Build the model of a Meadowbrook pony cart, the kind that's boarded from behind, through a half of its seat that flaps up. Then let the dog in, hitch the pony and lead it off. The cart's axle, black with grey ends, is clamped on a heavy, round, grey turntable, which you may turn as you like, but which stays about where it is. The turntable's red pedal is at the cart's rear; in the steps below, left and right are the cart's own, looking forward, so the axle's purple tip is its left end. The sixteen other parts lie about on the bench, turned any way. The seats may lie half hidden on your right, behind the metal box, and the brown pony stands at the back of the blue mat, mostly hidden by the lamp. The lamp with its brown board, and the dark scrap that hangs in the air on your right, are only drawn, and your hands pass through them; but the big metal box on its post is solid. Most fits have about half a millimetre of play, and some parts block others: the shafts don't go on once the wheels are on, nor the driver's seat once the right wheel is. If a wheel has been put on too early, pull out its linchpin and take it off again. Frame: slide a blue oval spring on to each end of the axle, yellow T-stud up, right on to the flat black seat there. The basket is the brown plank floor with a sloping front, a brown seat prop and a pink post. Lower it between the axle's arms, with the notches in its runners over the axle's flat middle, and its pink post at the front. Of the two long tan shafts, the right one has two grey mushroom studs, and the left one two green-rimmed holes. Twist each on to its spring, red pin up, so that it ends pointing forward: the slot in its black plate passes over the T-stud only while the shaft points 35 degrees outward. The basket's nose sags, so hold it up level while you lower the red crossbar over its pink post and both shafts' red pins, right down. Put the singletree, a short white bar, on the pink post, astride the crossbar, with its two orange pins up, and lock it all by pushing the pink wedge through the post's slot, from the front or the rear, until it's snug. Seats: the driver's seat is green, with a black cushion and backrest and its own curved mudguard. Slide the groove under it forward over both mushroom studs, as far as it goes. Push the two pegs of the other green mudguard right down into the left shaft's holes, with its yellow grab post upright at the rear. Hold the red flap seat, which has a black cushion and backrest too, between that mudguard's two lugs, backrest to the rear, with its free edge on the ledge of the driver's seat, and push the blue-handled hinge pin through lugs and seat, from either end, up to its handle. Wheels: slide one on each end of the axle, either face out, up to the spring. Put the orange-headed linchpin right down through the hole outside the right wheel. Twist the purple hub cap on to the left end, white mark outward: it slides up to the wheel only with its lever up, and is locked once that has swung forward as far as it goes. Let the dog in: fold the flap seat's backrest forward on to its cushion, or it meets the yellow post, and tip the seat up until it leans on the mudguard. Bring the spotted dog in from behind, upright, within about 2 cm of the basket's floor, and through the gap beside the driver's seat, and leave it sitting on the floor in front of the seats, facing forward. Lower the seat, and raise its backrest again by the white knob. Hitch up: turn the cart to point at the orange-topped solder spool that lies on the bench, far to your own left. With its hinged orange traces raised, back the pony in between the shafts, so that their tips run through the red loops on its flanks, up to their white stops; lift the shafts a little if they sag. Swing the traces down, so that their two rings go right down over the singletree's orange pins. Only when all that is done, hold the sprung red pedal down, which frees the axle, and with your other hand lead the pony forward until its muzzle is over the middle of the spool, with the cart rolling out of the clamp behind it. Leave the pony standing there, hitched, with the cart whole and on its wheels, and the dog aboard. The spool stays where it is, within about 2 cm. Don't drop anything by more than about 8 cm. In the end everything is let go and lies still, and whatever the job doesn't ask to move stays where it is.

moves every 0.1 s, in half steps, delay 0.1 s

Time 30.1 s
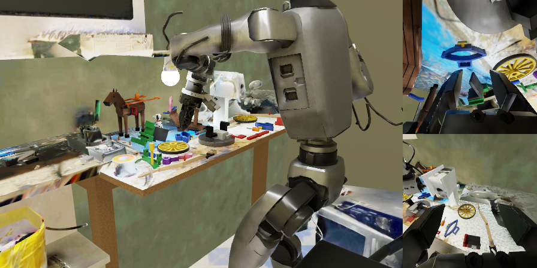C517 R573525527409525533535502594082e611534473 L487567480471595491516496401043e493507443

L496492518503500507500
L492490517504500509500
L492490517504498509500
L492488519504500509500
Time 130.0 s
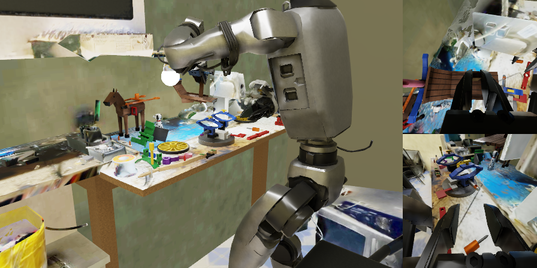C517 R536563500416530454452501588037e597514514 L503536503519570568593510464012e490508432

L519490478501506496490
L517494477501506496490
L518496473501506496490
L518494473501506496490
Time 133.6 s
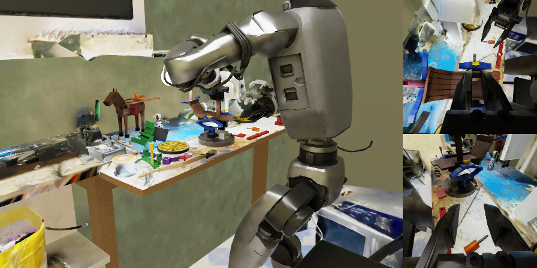C517 R536563500416530454452501588037e597514514 L515547485534570563587502451012e492514415

hold
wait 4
L498506498498502498490
L498508498
L498508500
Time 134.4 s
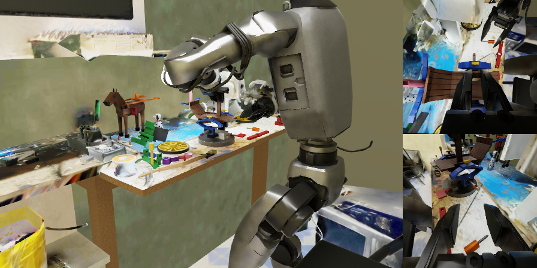C517 R536563500416530454452501588037e597514514 L516548485535570562587501450012e493515414

L498508500
L498508500
L498506500
L498506500
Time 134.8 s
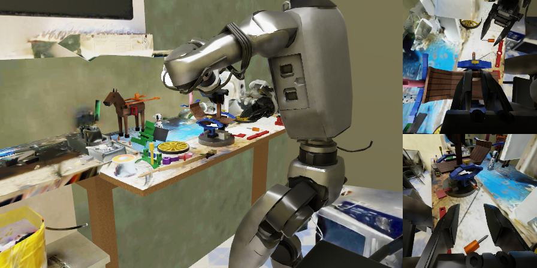C517 R536563500416530454452501588037e597514514 L516549485535570562587501450012e493515414

L498506500
L498508500498500500490
L498508500
L500508500
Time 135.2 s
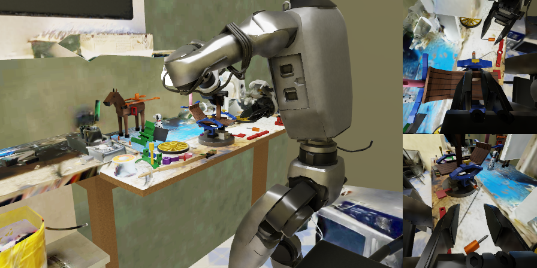C517 R536563500416530454452501588037e597514514 L515550484536570562587500450012e493515414

L498506500
L500504500
hold
hold
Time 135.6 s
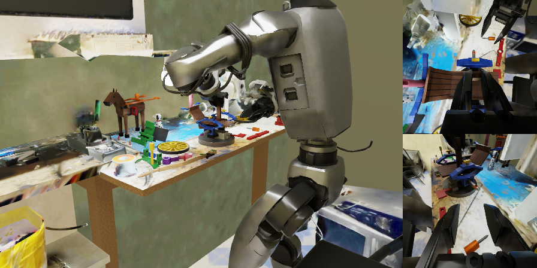C517 R536563500416530454452501588037e597514514 L515551484536570562587500450012e493516414

hold
L500502500
L500506500
L498508500
L500508502
L500508502
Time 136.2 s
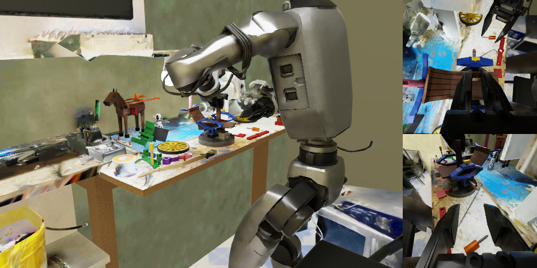C517 R536563500416530454452501588037e597514514 L515552484535570562587500450012e493516414

L500506500
L500508500
L502506500
L500508500
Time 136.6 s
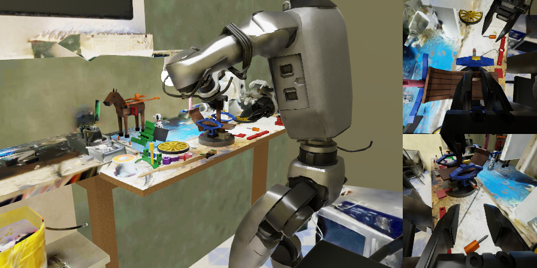C517 R536563500416530454452501588037e597514514 L515553484535570562587500450012e493517414

L500508500
L500508500
L502506500
L502504500
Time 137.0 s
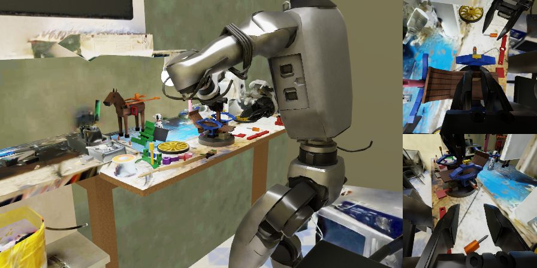C517 R536563500416530454452501588037e597514514 L515555484535570562587500450012e494517414

hold
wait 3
L502502500
hold
L500504500
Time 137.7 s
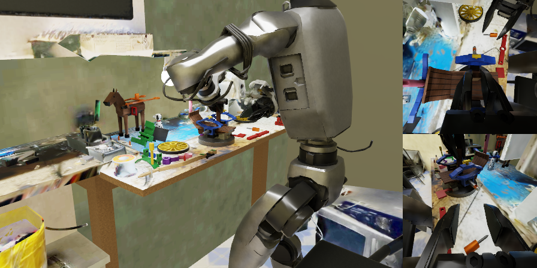C517 R536563500416530454452501588037e597514514 L515555484535570562587500450012e494517414

L500504502
L500504500
hold
L500502498
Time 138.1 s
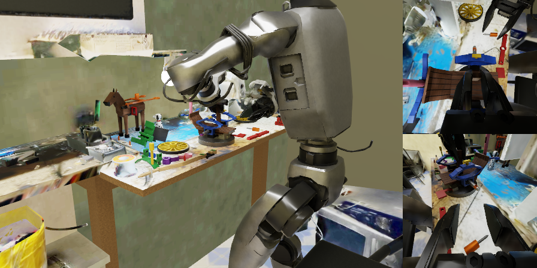C517 R536563500416530454452501588037e597514514 L515556484535570562587500450012e494518414

L500504498
L500506500
L500508500
L500508500
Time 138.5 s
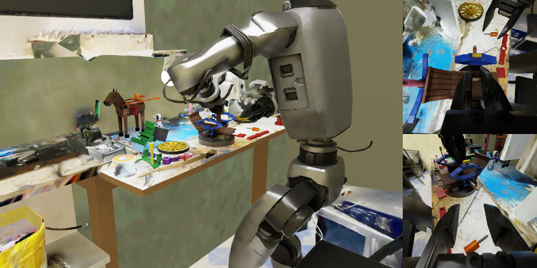C517 R536563500416530454452501588037e597514514 L515556485535570562587500450012e494518414

L500504498
L500504498
L500504498
L500504498
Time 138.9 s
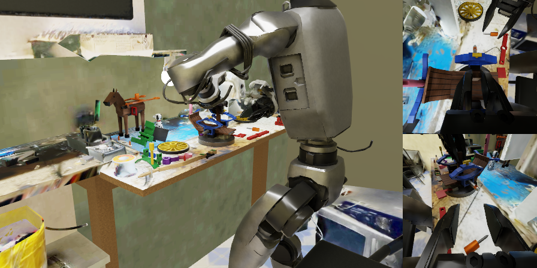C517 R536563500416530454452501588037e597514514 L515557485536570562587500450012e494518414

L500504498
L502504498
L500504498
L500504498
L500504498
L500504498
L501504496
L500504498
L500504498
L500502498
L500500500500500500490
L500500500500500500514
L500500500500500500510
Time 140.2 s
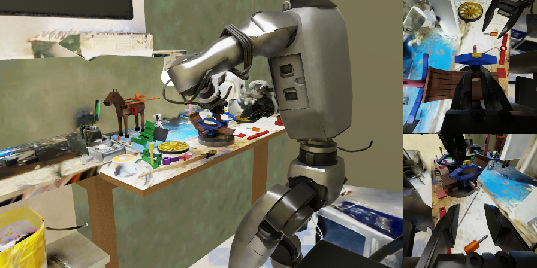C517 R536563500416530454452501588037e597514514 L515557485536570562586500450013e494518414

L500500500500500500508
hold
hold
hold
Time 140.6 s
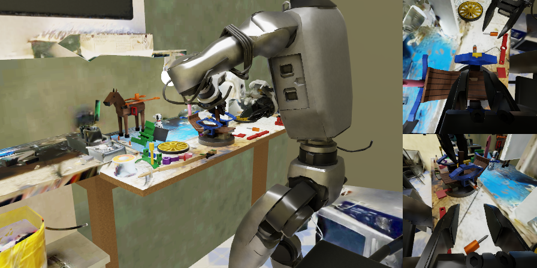C517 R536563500416530454452501588037e597514514 L515557485536570562586500450022e494518413

L497488495
L494478489
L493470484
L496474489
L496472489
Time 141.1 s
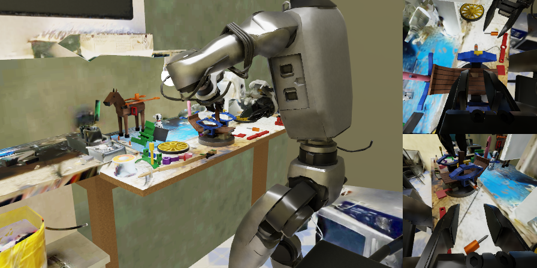C517 R536563500416530454452501588037e597514514 L514554483535570562587501451022e494515411

L496470489
L493466486
L496472491
L499482496
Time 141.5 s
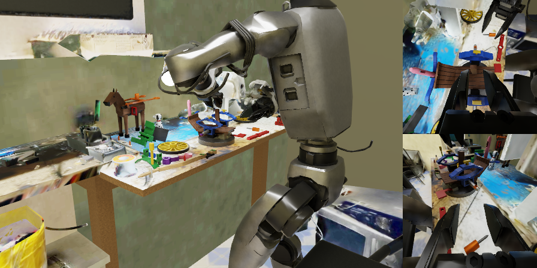C517 R536563500416530454452501588037e597514514 L513550481535570562587501451022e493513409

L502490500
L500494500
L498494500
L498496500
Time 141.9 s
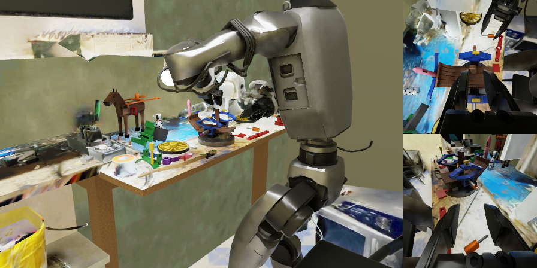C517 R536563500416530454452501588037e597514514 L513549480535570562587500450022e493512409

L500496500
L500496502
L500496502
L500496502
L500496500
L500496500
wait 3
R503498503504498501489 L491498492
R505496505506496501489 L483498482
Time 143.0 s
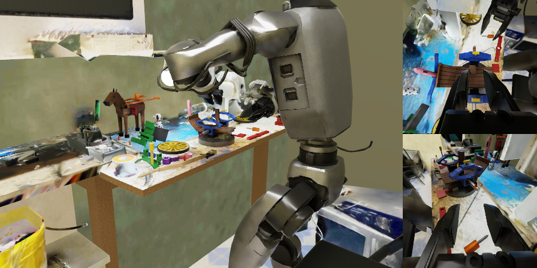C517 R536563500416530454452501588033e597513514 L512548480535570562587500450022e494511408

R507494508510492502493 L476498477
R507492508512492503500 L474500478
R507492508512492503500 L474500480
R507492508512492503500 L474500478
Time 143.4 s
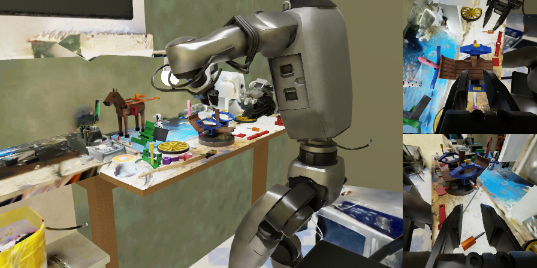C517 R537562501417532454450496587026e598512515 L509548476536570562587500450022e495508404

R505490507512490503500 L474498478
R505492507510492502500 L477498483
R505492507510492502500 L479498483
R507492508510492502500 L476500478
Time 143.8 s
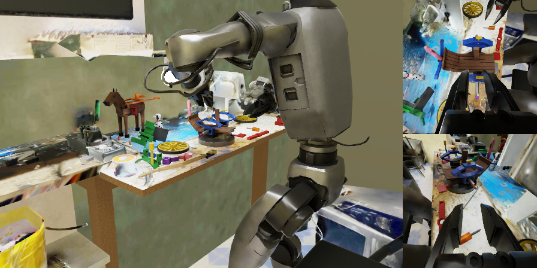C517 R538561502419534452446491584026e598511515 L506548472536570562587500450022e496505400

R506492510512492503500 L473502476
R507492508512492503500 L473500476
R507492508512492503500 L474500476
R506492510512492501500 L473500476
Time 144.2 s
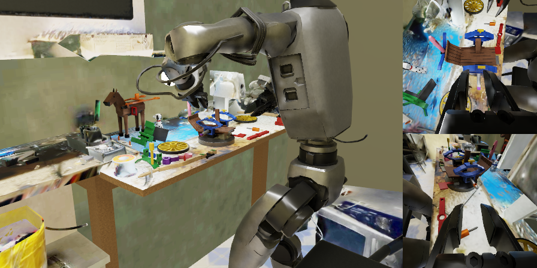C517 R540560504421537450442486581026e598509515 L502548467536570562587500450022e498502397

R506492510512492503500 L473500476
R507494508510494502500 L476500480
R512492513518488504500 L484500488
R516488520526482504500 L491500494
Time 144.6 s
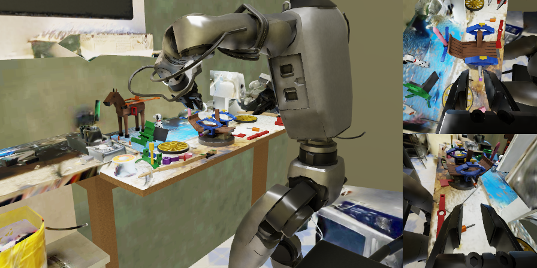C517 R541559505423539449440481577026e599508516 L499548464536569563586500450022e499499396

R517488518526482504500 L495502495
R519492518528480502500 L495502495
R520494521530478502500 L495502497
R514494519526482504500 L495504497
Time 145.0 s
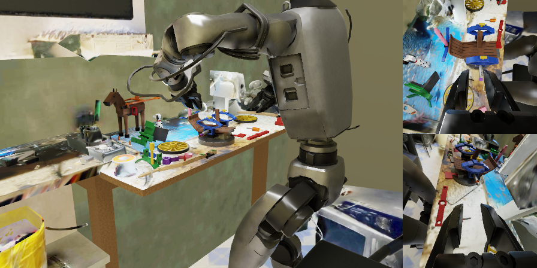C517 R544558507429546446430468564026e599505516 L499548464536569563586501449022e499499396

R518498522526482504500 L495504497
R519498525530480504500 L495504497
R516498522526484504500 L497502497
R516498522528484504500 L497502497
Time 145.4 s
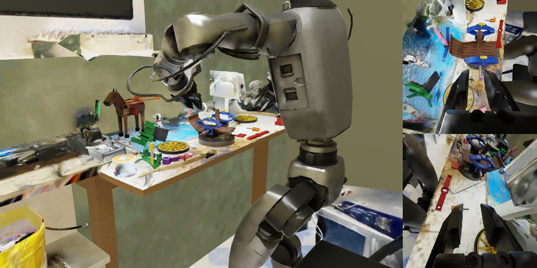C517 R547558510434552446425460552026e599504517 L499548464536569563586501449022e499499396

R519498525530480504500 L495504497
R515498524526484504500 L493504496
R517498524528482504500 L495504497
R519498525530480504500 L497502497
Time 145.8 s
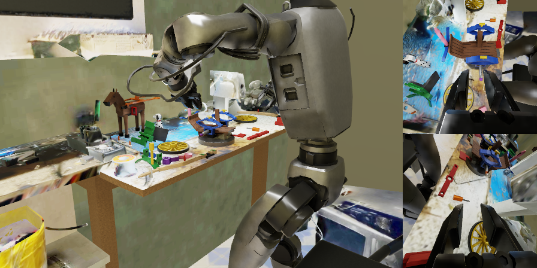C517 R550558513439559447421451537026e599503517 L499548464536569563586501449022e499499396

R515498524526484504500 L497502497
R517498524526484504500 L495504497
R521498527530482504500 L495504497
R517500524526484504500 L495504497
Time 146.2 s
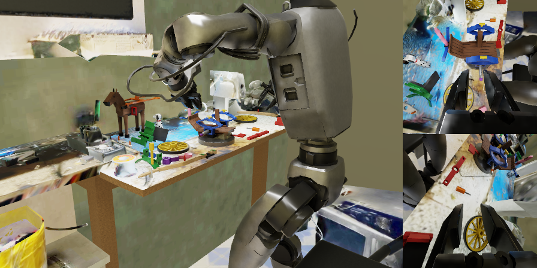C517 R554558517444566451419444518026e599502517 L499548464536569563586501449022e499499396

R517500524528484504500 L495502497
R519498527530482504500 L495504497
R518498522526484504500 L495504497
R515496524528482504500 L497504497
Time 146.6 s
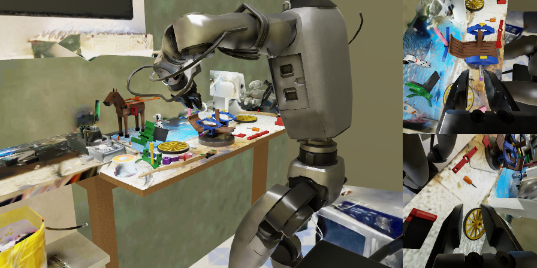C517 R557559520447572456419442503026e600501517 L499548464536569563586501449022e499499396

R519498527530480502500 L497502497
R515498524526484502500 L497502497
R515498526528484504500 L495502497
R518498529532482505500 L495504497
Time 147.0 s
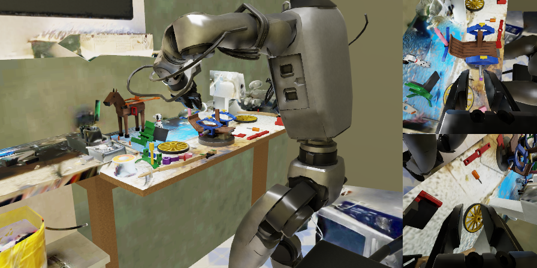C517 R560559523450577461420441486026e602500516 L499548464536569563586501449022e499499396

R515498526528484504500 L495504497
R513498525528482504500 L495504497
R514498528530480504500 L495504497
R517498526526484504500 L495502497
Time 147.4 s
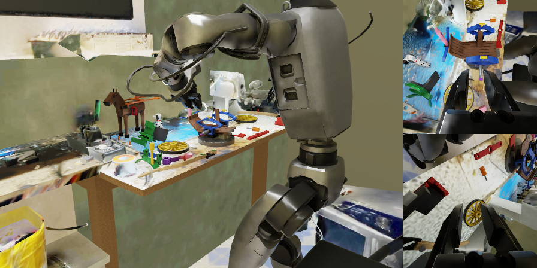C517 R563559526452582467424443469026e604498515 L499548464536569563586501449022e499499396

R515496526528482504500 L497502497
R516496528532480505500 L497502497
R515496526528484504500 L495504497
R513498525530482504500 L495504497
